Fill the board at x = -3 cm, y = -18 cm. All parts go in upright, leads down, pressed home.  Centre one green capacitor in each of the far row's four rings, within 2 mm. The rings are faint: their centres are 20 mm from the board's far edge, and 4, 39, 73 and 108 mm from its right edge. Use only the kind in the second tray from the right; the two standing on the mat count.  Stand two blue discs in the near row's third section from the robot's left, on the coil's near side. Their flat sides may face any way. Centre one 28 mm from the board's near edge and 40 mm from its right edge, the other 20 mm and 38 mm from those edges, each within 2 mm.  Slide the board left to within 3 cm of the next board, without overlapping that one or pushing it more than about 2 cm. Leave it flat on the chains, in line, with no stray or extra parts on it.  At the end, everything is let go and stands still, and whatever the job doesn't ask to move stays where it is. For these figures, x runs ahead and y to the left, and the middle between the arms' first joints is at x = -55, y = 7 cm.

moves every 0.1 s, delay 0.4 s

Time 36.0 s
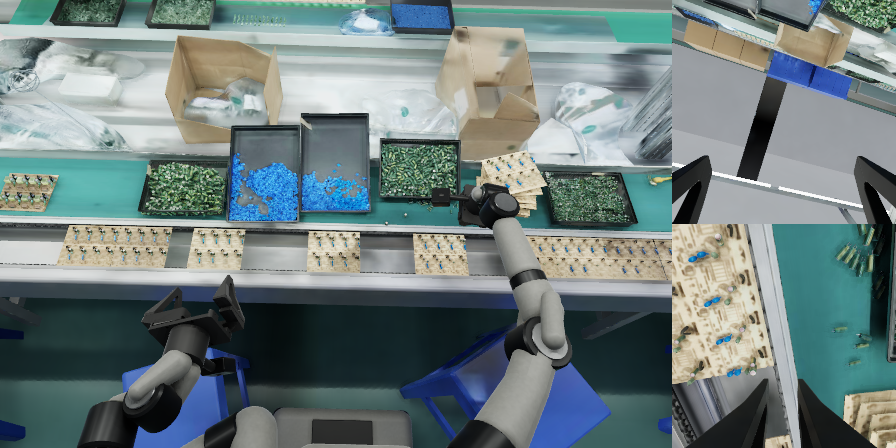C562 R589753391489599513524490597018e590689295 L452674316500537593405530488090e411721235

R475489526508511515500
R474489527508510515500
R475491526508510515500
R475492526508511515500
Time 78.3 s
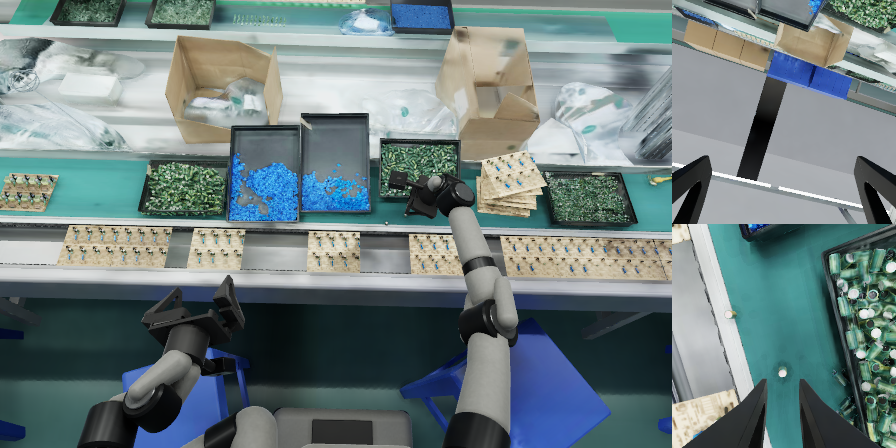C562 R555759400464593510528500596020e574697305 L452674316500537593405530488089e411721235

R502501502
R502499502
R502497502
R502495502
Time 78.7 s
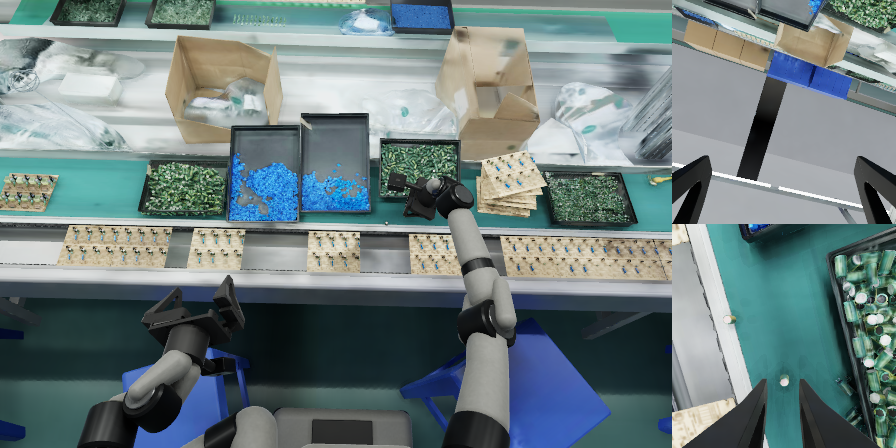C562 R554761400463593510528501596020e573698305 L452674316500537593405530488089e411721235

R502495502
R502495502
R502495502
R502496501
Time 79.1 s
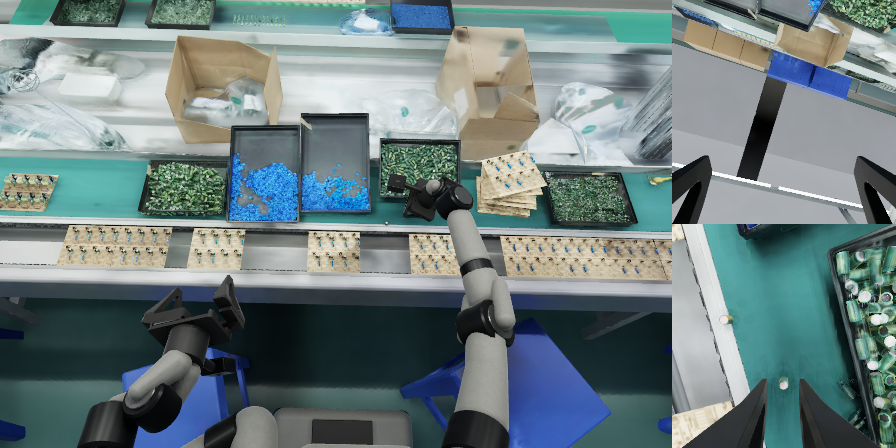C562 R554762400463592510528501596020e573698305 L452674316500537593405530488089e411721235

R501496501
R501496501
R500498500
hold
hold
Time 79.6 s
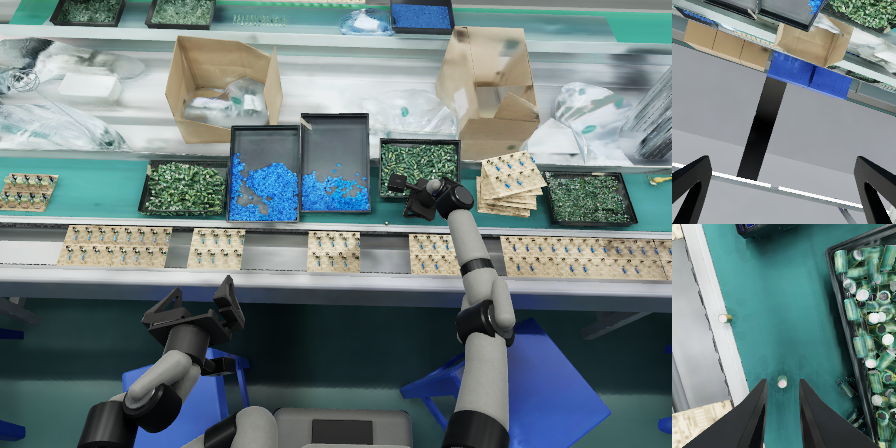C562 R555762400463592510528500596020e573698305 L452674316500537593405530488089e411721235

hold
hold
R501503499
R501506499
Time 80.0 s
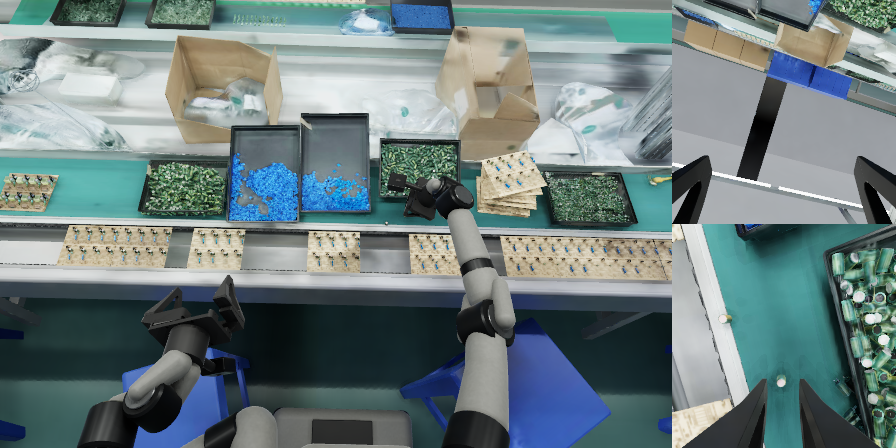C562 R555762400464593510528500596020e573698305 L452674316500537593405530488089e411721235

R500507499
R500507498
R500508498
R500508499
R500508499
R500505500
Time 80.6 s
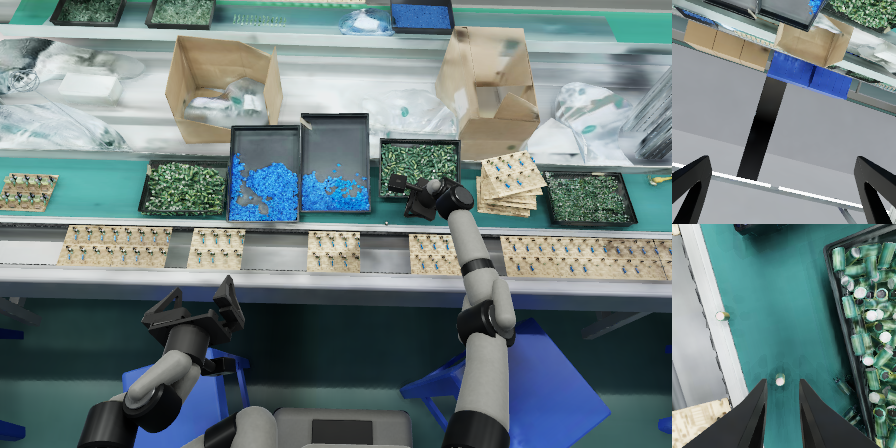C562 R555763400464593511528500596020e574698305 L452674316500537593405530488089e411721235

R499503500
hold
R499502500
R499502500
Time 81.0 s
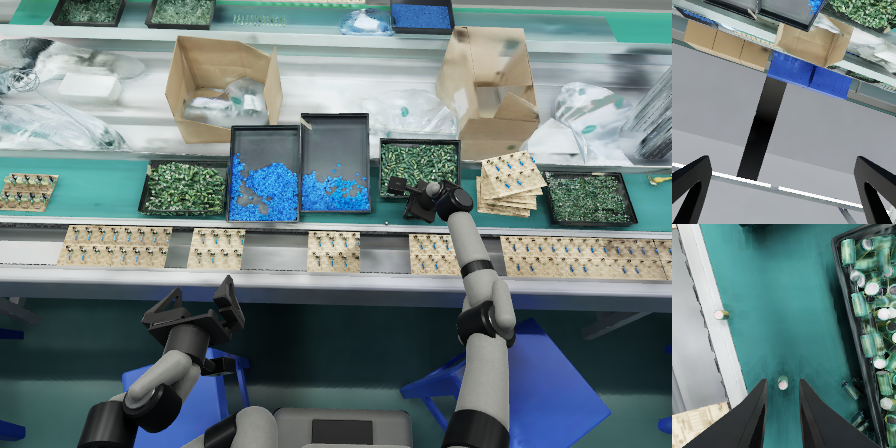C562 R555765400464593511528500596020e574699305 L452674316500537593405530488089e411721235

R499502499
hold
hold
hold
hold
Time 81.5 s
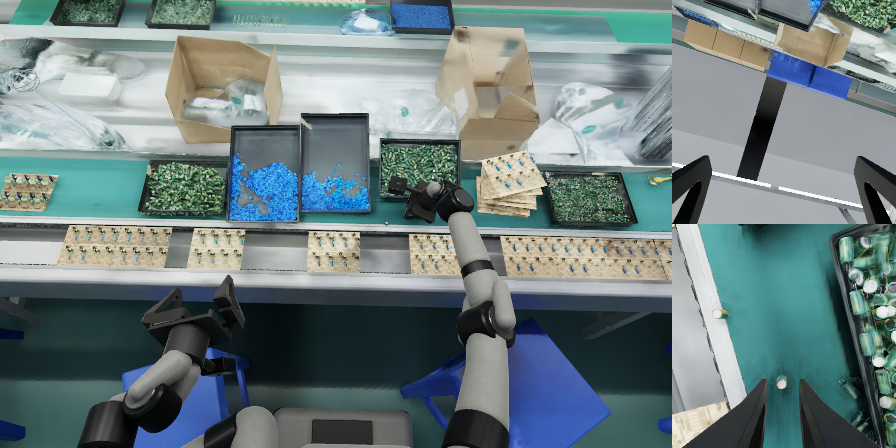C562 R555765400464592511528500596020e574699305 L452674316500537593405530488089e411721235

R500501500500500499495
R500500500500500500495
R500500500500500500492
R500500500500500500494
R500500500500500500495
R500500500500500500495
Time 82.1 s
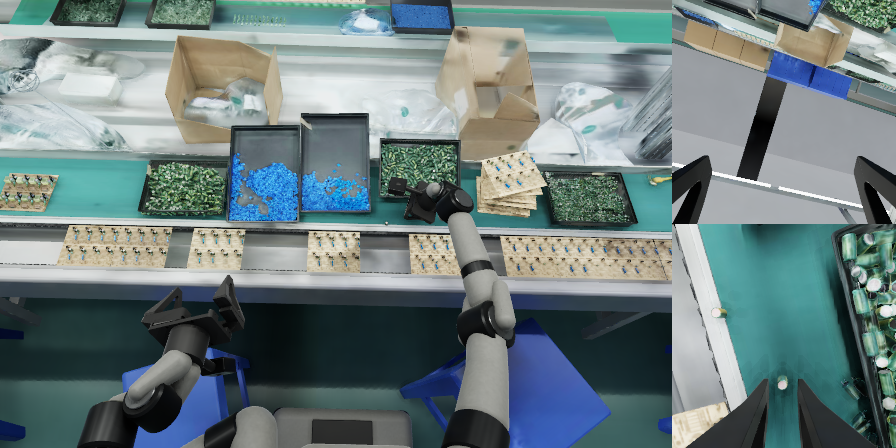C562 R555765400464593511528500596015e574700305 L452674316500537593405530488089e411721235

R500500500500500500495
hold
hold
hold
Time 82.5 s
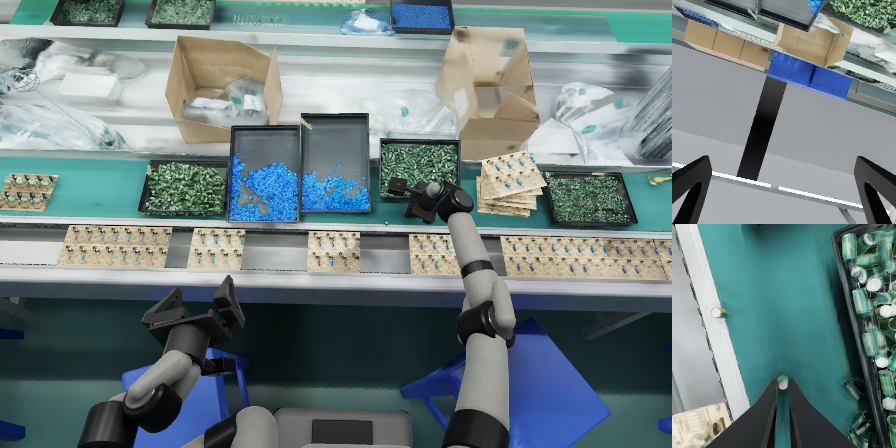C562 R555765400464593511528500596005e574700305 L452674316500537593405530488089e411721235

R502493499500500500506
R503487498
R512481490500495500500
R524476483501491500500
R534482478500490500500
R538490477499492500500
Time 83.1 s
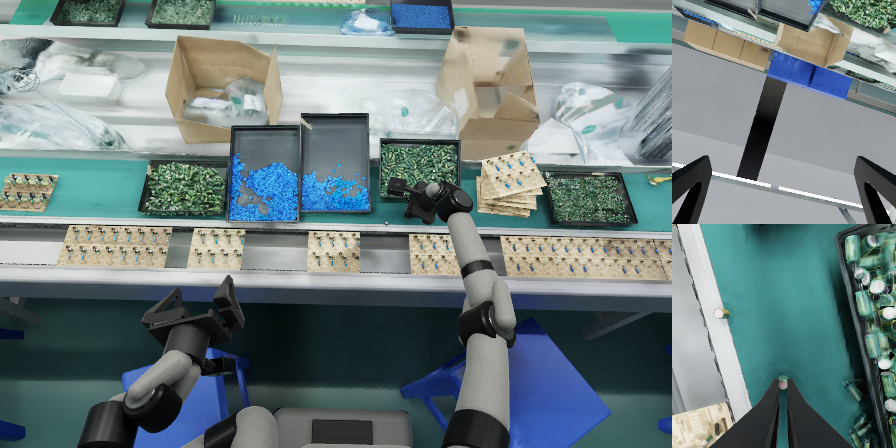C562 R555764399464593510527500596005e577699303 L452674316500537593405530488089e411721235

R529496480499494500500
R520501483499494500500
R516506484499494500500
R512507485498494501500
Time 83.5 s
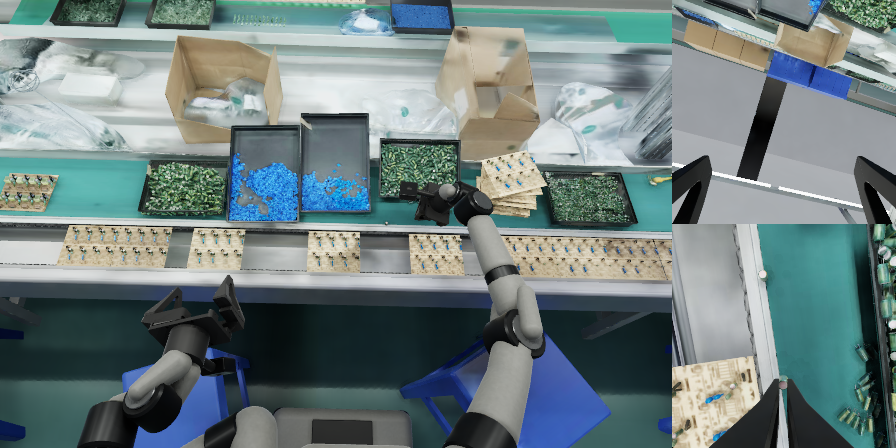C562 R565758391463593507514499599005e586696298 L452674316500537593405530488089e411721235

R513506488498496501500
R510504491499497500500
R507502493499497500500
R503501495
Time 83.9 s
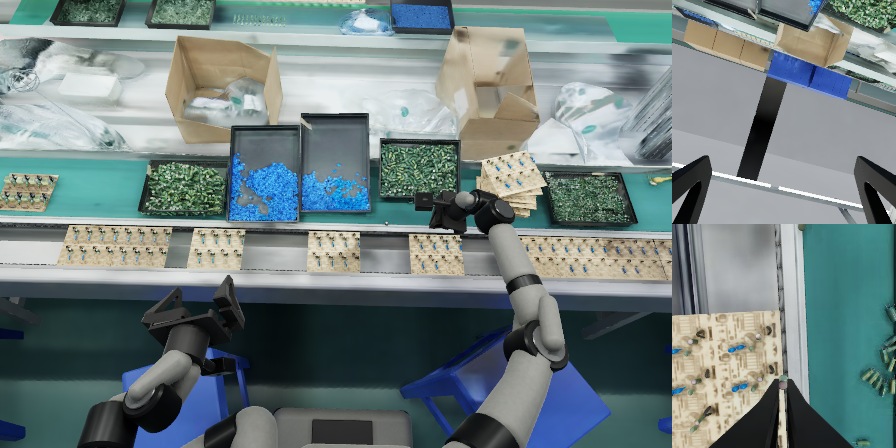C562 R571759386463593504506498600005e593695294 L452674316500537593405530488089e411721235

R502503496
R502505497
R502506498
R501506499
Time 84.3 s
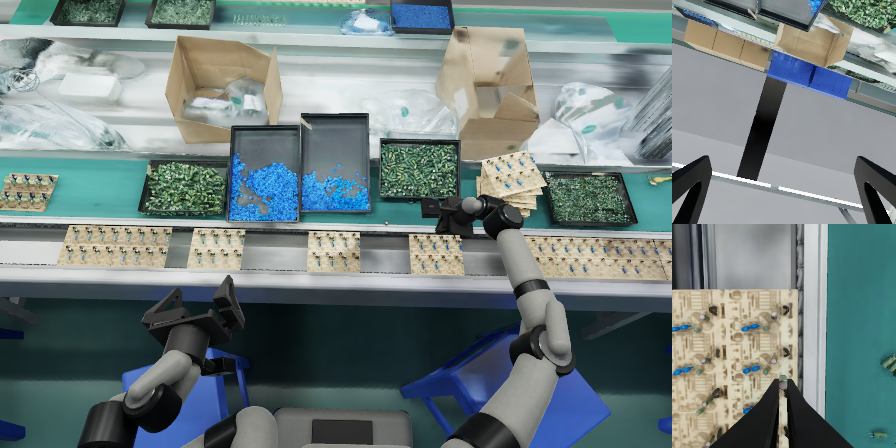C562 R574760384463593502502498600005e595696292 L452674316500537593405530488089e411721235

R500505499
R501503499
hold
hold
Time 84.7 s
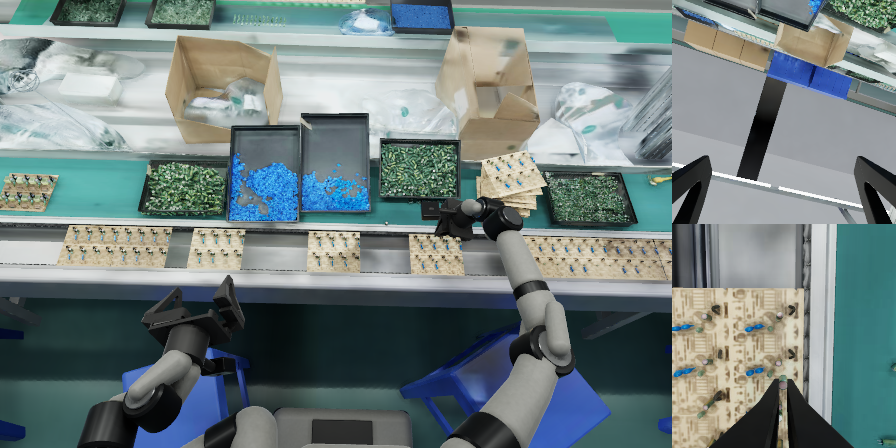C562 R574762383463593501502500600005e595696292 L452674316500537593405530488089e411721235

hold
R500503499
R500506498
R501510498
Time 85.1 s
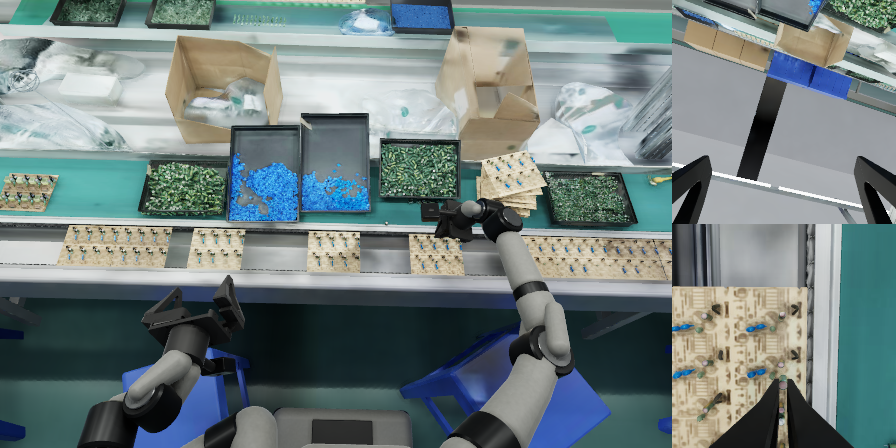C562 R574763383463593501502500600005e595697292 L452674316500537593405530488089e411721235

R501509498
R500507499
R500507500
R501508500
R502507499
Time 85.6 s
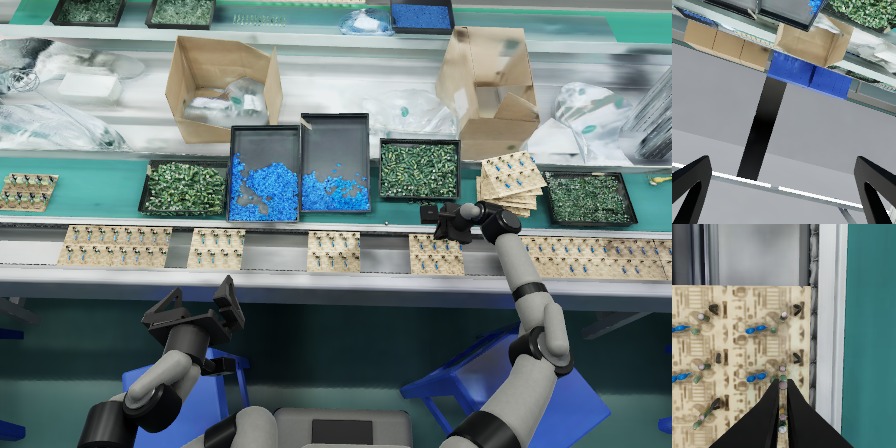C562 R573766382462593501502500600005e595698292 L452674316500537593405530488089e411721235

R501505498
R501502499
R501503499
R501503499
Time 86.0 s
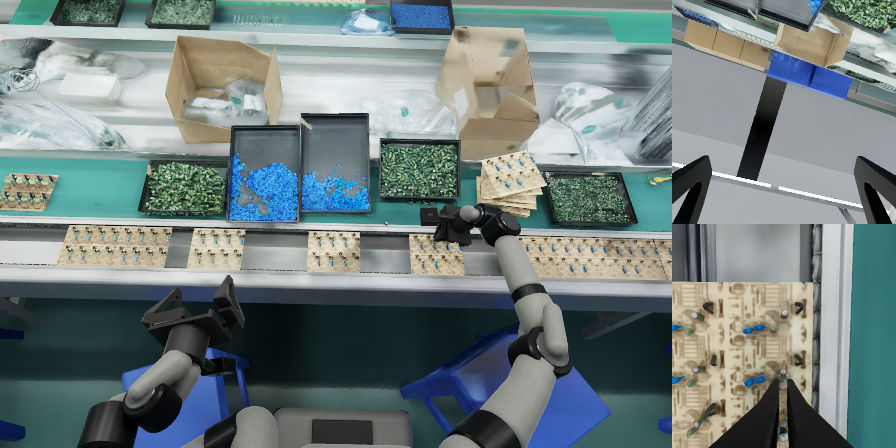C562 R574768382462593502502499600005e595699292 L452674316500537593405530488089e411721235

R501502499
R501502499
R501502499
R500502499
R501502499
R501502499
R500502499
R500500500500500500516
R501498500500500500516
R500492498499500500511
R499487497
R486475502499503501500
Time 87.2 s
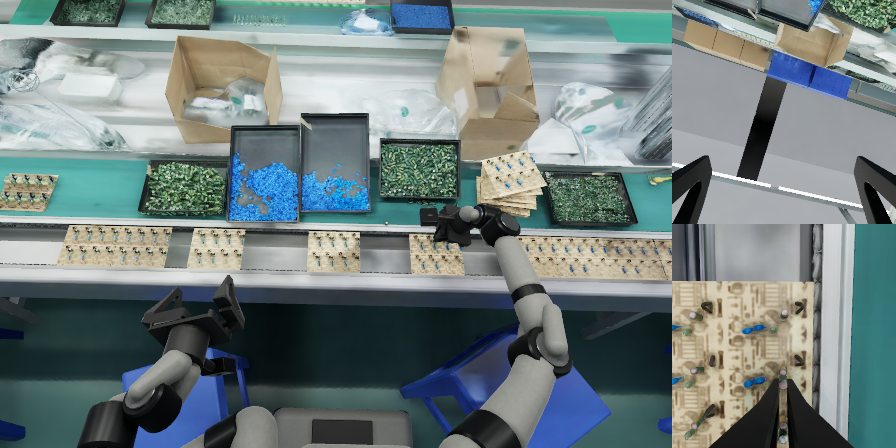C562 R574768383462593503503498600009e595699292 L452674316500537593405530488089e411721235

R474464509500507501500
R463464515502506501500
R459474516502505501500
R462485511501504502500
